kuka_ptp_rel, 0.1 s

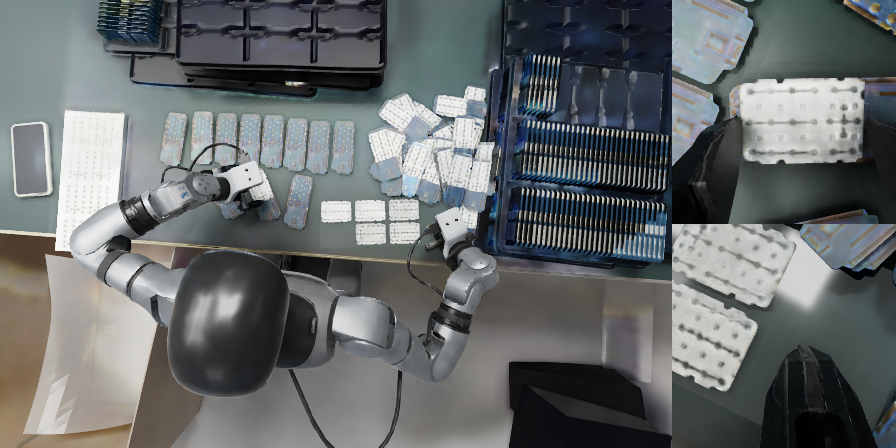R joints 21 -43 -32 -17 7 39 63, 173 -312 14, 49 29 -82, 50 -87 -1, 0. L joints -47 77 -50 -33 -59 53 -13, 226 105 18, 21 -47 -86, -90 -43 1, 68. Camera 120 -86 810, 5 0 -100, 9 -100 0

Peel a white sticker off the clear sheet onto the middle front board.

L: PTP_REL {A1 0.23, A2 0.16, A3 0.01, A4 -0.11, A5 0.19, A6 -0.37, A7 -0.30}
L: GRIP(79.8)
